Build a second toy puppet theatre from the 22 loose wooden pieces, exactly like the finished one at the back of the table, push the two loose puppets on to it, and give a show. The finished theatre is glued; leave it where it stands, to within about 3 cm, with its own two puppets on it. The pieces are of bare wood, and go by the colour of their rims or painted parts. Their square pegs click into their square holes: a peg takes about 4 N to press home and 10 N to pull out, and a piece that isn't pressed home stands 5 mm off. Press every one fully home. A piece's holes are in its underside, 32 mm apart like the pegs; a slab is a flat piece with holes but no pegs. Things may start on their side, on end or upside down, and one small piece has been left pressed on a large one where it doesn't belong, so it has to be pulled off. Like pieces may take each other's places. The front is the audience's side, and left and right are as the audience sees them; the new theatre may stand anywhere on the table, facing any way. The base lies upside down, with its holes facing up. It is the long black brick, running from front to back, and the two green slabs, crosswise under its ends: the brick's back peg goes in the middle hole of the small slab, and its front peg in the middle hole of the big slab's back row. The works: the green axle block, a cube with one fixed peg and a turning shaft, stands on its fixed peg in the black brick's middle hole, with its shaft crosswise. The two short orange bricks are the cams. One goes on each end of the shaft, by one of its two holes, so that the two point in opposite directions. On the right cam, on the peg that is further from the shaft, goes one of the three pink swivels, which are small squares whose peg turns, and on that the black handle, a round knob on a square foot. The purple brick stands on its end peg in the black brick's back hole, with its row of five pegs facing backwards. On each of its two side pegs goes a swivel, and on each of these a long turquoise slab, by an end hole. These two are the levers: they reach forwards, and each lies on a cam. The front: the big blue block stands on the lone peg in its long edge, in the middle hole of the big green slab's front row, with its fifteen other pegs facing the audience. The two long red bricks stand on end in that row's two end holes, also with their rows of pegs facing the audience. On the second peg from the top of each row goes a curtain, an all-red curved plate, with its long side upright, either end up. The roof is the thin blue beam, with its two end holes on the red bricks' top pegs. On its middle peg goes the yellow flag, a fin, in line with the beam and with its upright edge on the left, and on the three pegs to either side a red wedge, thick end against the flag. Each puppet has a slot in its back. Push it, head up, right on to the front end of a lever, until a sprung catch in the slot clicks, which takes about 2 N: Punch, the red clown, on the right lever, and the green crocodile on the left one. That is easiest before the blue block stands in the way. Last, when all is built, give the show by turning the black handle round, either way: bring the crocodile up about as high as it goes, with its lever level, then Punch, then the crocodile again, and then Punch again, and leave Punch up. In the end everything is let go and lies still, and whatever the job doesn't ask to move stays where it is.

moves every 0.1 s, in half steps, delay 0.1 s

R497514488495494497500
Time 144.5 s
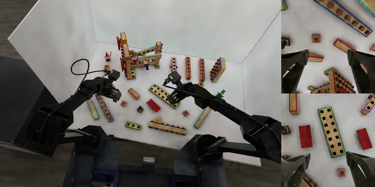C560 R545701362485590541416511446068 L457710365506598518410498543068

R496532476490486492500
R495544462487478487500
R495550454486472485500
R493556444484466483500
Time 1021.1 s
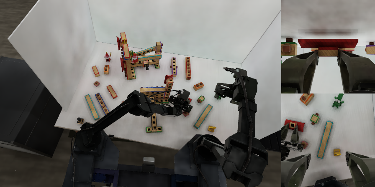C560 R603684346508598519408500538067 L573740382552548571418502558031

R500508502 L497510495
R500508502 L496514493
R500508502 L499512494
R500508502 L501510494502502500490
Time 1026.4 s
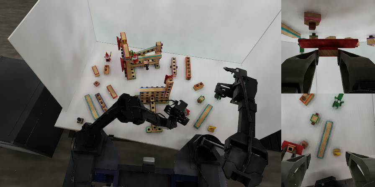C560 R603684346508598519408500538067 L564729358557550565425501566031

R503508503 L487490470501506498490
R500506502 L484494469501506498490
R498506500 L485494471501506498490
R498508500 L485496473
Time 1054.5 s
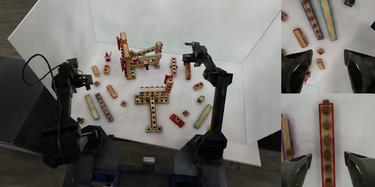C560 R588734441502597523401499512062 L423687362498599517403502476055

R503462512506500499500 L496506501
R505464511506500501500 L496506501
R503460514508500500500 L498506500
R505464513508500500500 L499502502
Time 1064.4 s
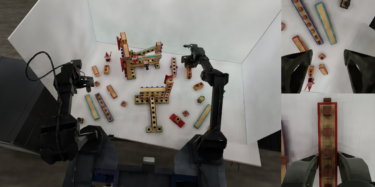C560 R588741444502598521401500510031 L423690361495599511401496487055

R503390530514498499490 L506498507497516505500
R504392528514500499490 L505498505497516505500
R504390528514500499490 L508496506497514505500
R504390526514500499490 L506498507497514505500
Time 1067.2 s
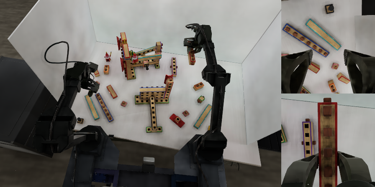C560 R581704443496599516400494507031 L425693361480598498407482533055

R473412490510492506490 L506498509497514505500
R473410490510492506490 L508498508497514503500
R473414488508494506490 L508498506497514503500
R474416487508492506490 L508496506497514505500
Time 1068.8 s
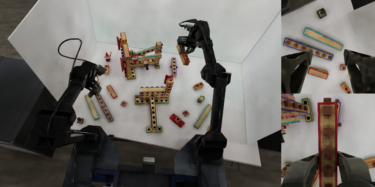C560 R564694432478598503402479496031 L426694361470595494421478557055

R470434478506490509490 L509496510497514505500
R470436478506492509490 L508496508497514505500
R470438478504492509490 L508496508497514505500
R472436478505492511490 L508496508497514503500
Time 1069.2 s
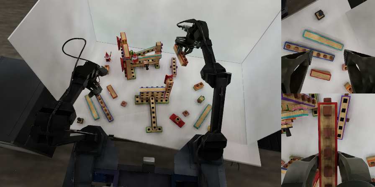C560 R559693429474597499404474493031 L427694362466594494425478563055

R475440479506492509490 L506496507497510503500
R477440479506492509490 L506494507497510505500
R475440479506490509490 L508496506497512505500
R470438476506490509490 L508496508497514505500
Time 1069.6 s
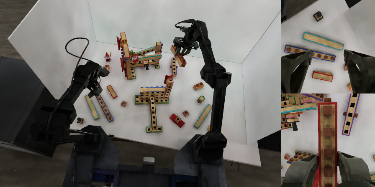C560 R555692425470595495405470491031 L427694362464593493429478567055

R472438476504490509490 L508496508497514505500
R469440472504490509490 L506496507497514505500
R471440472505490511490 L508496508497514505500
R471440474505490511490 L508496508497512505500
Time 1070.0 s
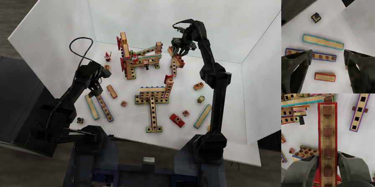C560 R551690422466594491407465489031 L427694362461592494435477572055

R476442477506492509490 L508496508497510505500
R478442476507492511490 L506494509497512505500
R476442475505492511490 L508494508497512503500
R473440473505492511490 L508494508497514505500
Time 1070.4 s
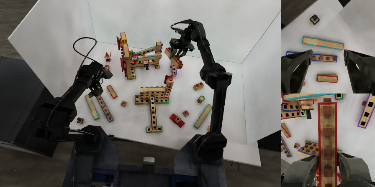C560 R547689418462592487409461487031 L428694363458591493440478577055

R473440473505490511490 L508496508497514505500
R473440471505490511490 L510496508497512505500
R471440472505490511490 L508496506497512505500
R472442469505490511490 L508494508497512505500
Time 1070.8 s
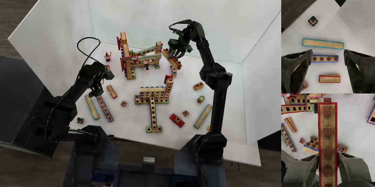C560 R543687414458589482412456485031 L428694363455589494445478581055

R478444474507492511490 L508494508497512505500
R478442474507490511490 L508496508497512505500
R477440472505490511490 L508494508499512504500
R476442469505490511490 L508496508497512505500
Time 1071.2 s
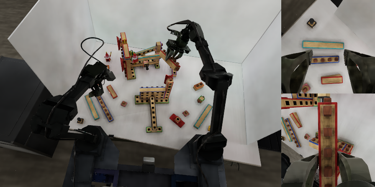C560 R539685411455587478414451483031 L429693363452588494451479584055

R472444468505490511490 L510496508497514505500
R474440469505490513490 L508494508497514505500
R474442469503490514490 L508494508497512505500
R478444468503490514490 L508494506497512505500
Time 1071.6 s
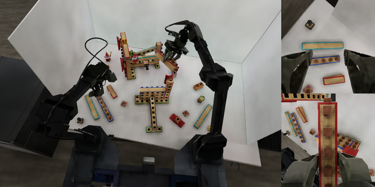C560 R535683406452584474417447482031 L429693364450586496457479588055

R477442471505490511490 L510494508497512503500
R481444472505492511490 L510496508497512503500
R478444468505492513490 L510496506497512505500
R478442466505490513490 L510494508497512505500
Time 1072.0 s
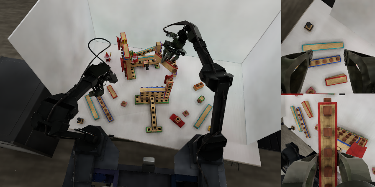C560 R532681402449581469420443481031 L430693365447585496462481591055

R478444466503490514490 L510494508496514507500
R480444466503490514490 L508494508497512505500
R479444464503490514490 L510494508497514505500
R480442466503490514490 L508496506497512505500
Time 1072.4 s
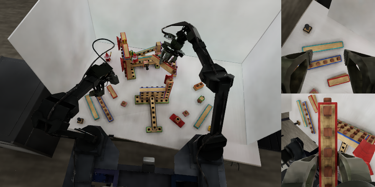C560 R529679398446577465424438480031 L430693365444583498469482593055

R483446471505492511490 L510494508497512505500
R481446470505492513490 L508494508497512505500
R482444465503490514490 L510494508497512505500
R482444465504490516490 L510492508497512507500
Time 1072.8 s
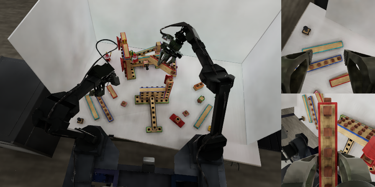C560 R526676394444573461428434480031 L431693366442582499475483595055

R481446463504490516490 L512492509497512507500
R483444463503490514490 L510494508497514505500
R481446463503490514490 L510494508497512505500
R481444463504490516490 L510496508497514507500
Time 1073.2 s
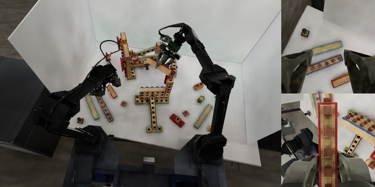C560 R523674390442569456432430480031 L432692366439579501482485597055

R484448469505492513490 L512496506497512505500
R486448468505492513490 L510494506497510505500
R486448464503490514490 L510494506496512507500
R485446462502490516490 L510494508496512507500
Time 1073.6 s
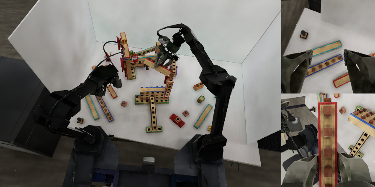C560 R520671386441565452436426480031 L432692367437578503487486598055

R485446462504490516490 L512494509496514507500
R483444461504490516490 L512492509497514505500
R485444460502490516490 L512492509497514505500
R485448460502490516490 L511492510497514507500
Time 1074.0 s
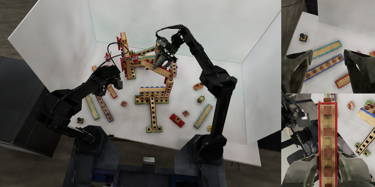C560 R518668381439560448441422480031 L433691368434575505495489599055

R491452469505492513490 L510494506499510504500
R491452469505492513490 L512492509499512506500
R492450465504492516490 L516492509496516509500
R489448462502490516490 L519492510494520510500
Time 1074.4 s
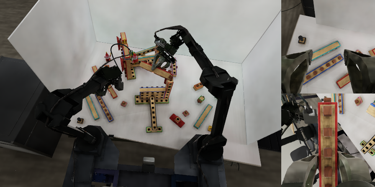C560 R516666377438555444445419481031 L434691369432573507501491600055

R487444460502490516490 L519490512494520510500
R493450469504492516490 L514492509496514507500
R497458478507494511490 L520490514493522514500
R498462484508496508490 L527486518492532518500
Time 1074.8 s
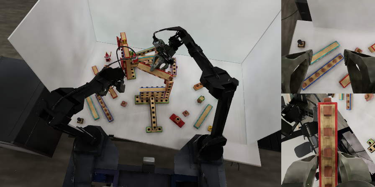C560 R514663373438551440449416482031 L436690370429569511511495599055

R501464487508496508490 L524488513493524514500
R501466487508496508490 L526488513493524514500
R501466487508498508490 L528484516494528518500
R499466488508498508490 L527486512493524516500
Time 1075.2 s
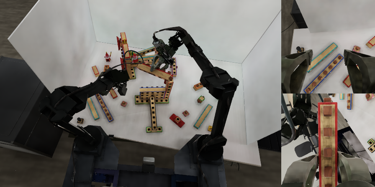C560 R514663373438550440449416482031 L439689372425563519526503597055

R502466489508498508490 L529486512493524516500
R502466489508498506490 L530486514494528518500
R500466490508496508490 L529486512493526516500
R502466489508496508490 L531486511494526518500
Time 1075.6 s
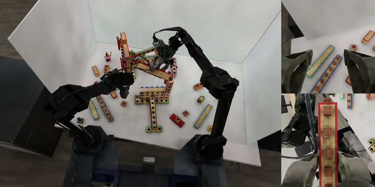C560 R514663373438550440450416482031 L443687374422556527540510591055

R500466492510498508490 L532484513494526518500
R500466492510498506490 L534484513496524517500
R500466490508498506490 L535484510496524517500
R502466491508498508490 L535482510496524519500
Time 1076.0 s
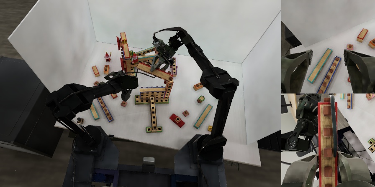C560 R514663373438550440450415482031 L448686375421550536551519584055

R500464490510496508490 L539482509496526519500
R500466490510498506490 L539482509496526519500
R502466489510498506490 L539484507496524517500
R500466492508498508490 L539482507498524517500
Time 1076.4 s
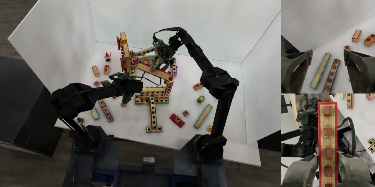C560 R514663373438550440450415482031 L453684377422542546559528576055

R500466490508496506490 L530486505499518513500
R500466490508498506490 L531486503499518515500
R500468492508498506490 L533486502497518515500
R500468492508498506490 L537484502498522519500
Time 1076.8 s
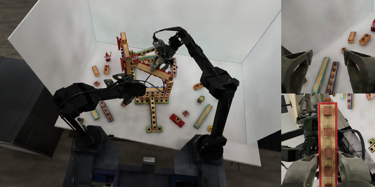C560 R514663373438550440450415482031 L458682378424536553564535568055

R500466490508498506490 L535486502499518515500
R498466492510498508490 L533486501499518515500
R500468492508498508490 L537486500499518515500
R500468492508498506490 L539484499500520516500
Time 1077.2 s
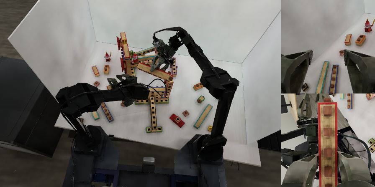C560 R514663373438550440450415482031 L463681378427530561568542561055

R500466490508496506490 L536484498500518516500
R500468492508498506490 L536484498500518516500
R500468492508498506490 L538484497502518516500
R500468492508498506490 L540484495502518516500
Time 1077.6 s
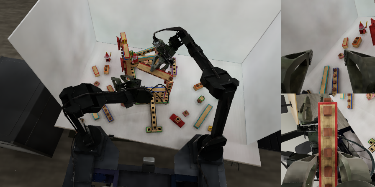C560 R514663373438550440450415482031 L468679378431524568569549553055

R502468489508498506490 L540484495500518516500
R500468492510498508490 L528486496500512510500
R500466492510498506490 L529488493503514512500
R500466492508498506490 L531486493503514514500
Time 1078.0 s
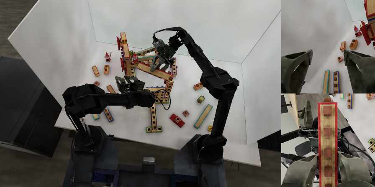C560 R514663373438550440450415482031 L473678377435519573569555547055

R500466490508496508490 L539486491502516516500
R502468489510498506490 L538486489500518516500
R502466491508498508490 L531488493501514512500
R500466492508498508490 L531488491503514512500
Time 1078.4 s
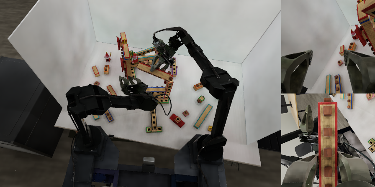C560 R514663373438550440450415482031 L478677376440514579568560541055

R502466489510496506490 L533486490503514514500
R502468491508498506490 L538486487503516514500
R500466492510498506490 L540486487504516516500
R500466492508498506490 L536486487503514514500
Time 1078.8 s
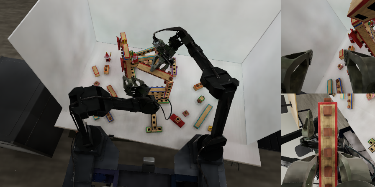C560 R514663373438550440450415482031 L483676375445509583566565537055

R500466492510498508490 L534486486503514514500
R500468492508498506490 L536484486505514511500
R502468491508498506490 L537484483505516513500
R502466491508498508490 L537486483503516514500
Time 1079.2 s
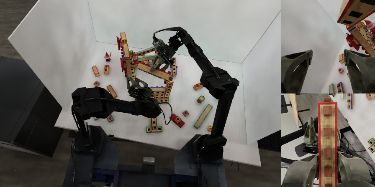C560 R514663373438550440450415482031 L488675373451504587564570533055

R500468492508498506490 L535486484503514514500
R500468492508498506490 L535486482505514513500
R500466490508498506490 L536484479507514513500
R500468492508498506490 L538486479505514513500
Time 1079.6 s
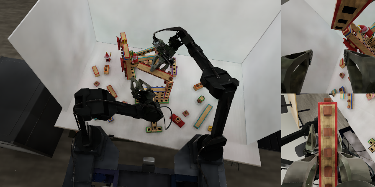C560 R514663373438550440450415482031 L493673371458499591561574529055

R500468490508498506490 L536486479505514513500
R500468492508498506490 L536486479505514513500
R500466492508498508490 L527488483504510509500
R500466490508498506490 L525488484506510507500
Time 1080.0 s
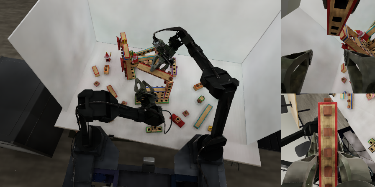C560 R514663373438550440450415482031 L499672369465494593557578526055

R500466490508498506490 L525488482506510509500
R500468492508498506490 L526488480505510511500
R502468491508498506490 L524488480504510509500
R500468492508498506490 L525490482504510507500
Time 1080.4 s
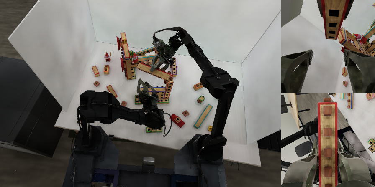C560 R514663373438550440450415482031 L502672367470490595554580525055

R500466492510498506490 L521490485504508507500
R500468492510498506490 L519490485504508507500
R500468492508498506490 L517488486504508507500
R500464492508498508490 L519490485506506507500
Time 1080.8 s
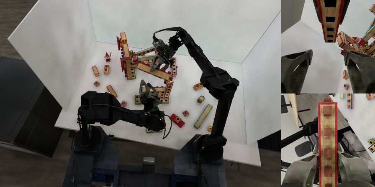C560 R514663373438550440450416482031 L505671365474488596552582524055

R502468489508496506490 L512492491503504505500
R500466492510498508490 L508490498
R500468492508498506490 L505488503
R500466492510498506490 L503488505502504501500
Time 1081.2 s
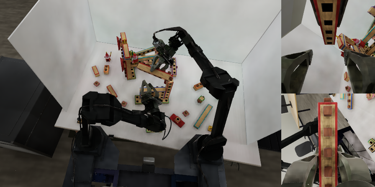C560 R514663373438550440450415482031 L506671364476486596550583524055

R500466492510498508490 L502488508
R500468492508498506490 L498488511
R502468489508498506490 L496488511
R502466489508496506490 L496488509
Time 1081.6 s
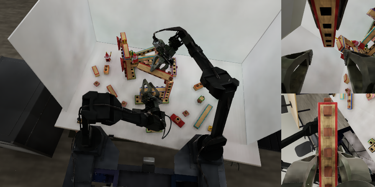C560 R514663373438550440450415482031 L507671366478486597550583524055

R500468490508496506490 L496488509502502501500
R500468492510498506490 L496488509
R500468492510498508490 L494488508
R500468492508498506490 L493488504
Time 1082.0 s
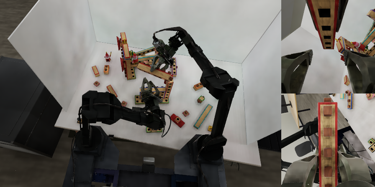C560 R514663373438550440450415482031 L507670368479485597550583524055

R500466492508498506490 L494488499
R500468492508498506490 L496488499
R502466491508498508490 L495490497
R500466492508498508490 L495490497
R500468492508498506490 L493488497
R502468491508498506490 L495490497
R500466490510498508490 L495490497
R500466492510498506490 L495490497
R500468492510498506490 L495490497
R500466490508496506490 L495488497
R502466491508498508490 L496490499
R502468491508498506490 L495490497
R500466490510496508490 L493488497
R500468492508498506490 L494488499
R500468492510498506490 L494490499
R500466492510498506490 L495490497
R500466490508498506490 L495490497
R500466490508496508490 L496492499
R502468491508498506490 L496490499
R500466492510498508490 L495488497
R500468492508496506490 L495488497
R502466489508498506490 L496490499
R500468492508498506490 L495490497
R502468491508498506490 L496490499
R500468490508498506490 L494486508498502500500
R501466494510498508490 L491484516494504499500
R500468492510498506490 L489482523491506498500
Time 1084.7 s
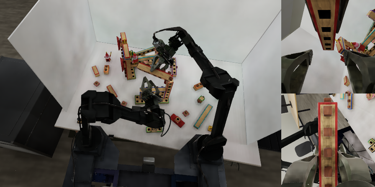C560 R514663373438550440450415482031 L507670369480487597550584522055

R500468492508498506490 L489486525491508498500
R500466492508498506490 L491486516496506499500
R502468491508498506490 L493488514
R500466492508498506490 L493490514
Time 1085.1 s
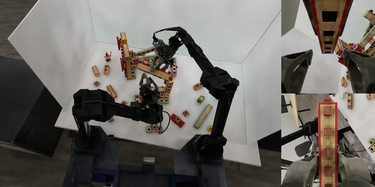C560 R514663373438550440450415482031 L507669373483492598552584516055

R500468490508498506490 L490488519
R500468492508498508490 L491490514
R501466494510498506490 L493488512
R500466492510498506490 L494488512
